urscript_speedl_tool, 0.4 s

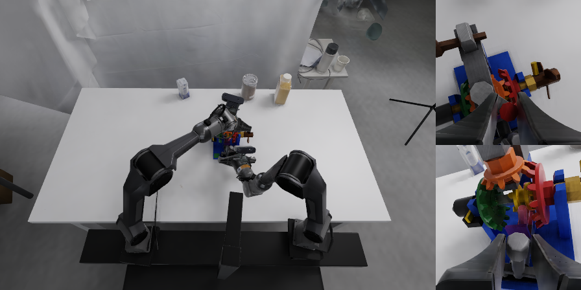R 71 856 507, -30 34 89, 93 33 18, 23. L 72 747 558, 20 82 54, 93 0 -36, 15. Camera 927, 1 85 52, 100 -2 0

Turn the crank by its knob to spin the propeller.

speedl(in_tool([0.000, 0.000, 0.000, 0.00, 0.00, 0.00]), a=5) # right
rq_move(200) # right
speedl(in_tool([-0.014, -0.019, -0.010, -0.02, -0.03, -0.01]), a=5) # left
rq_move(225) # left
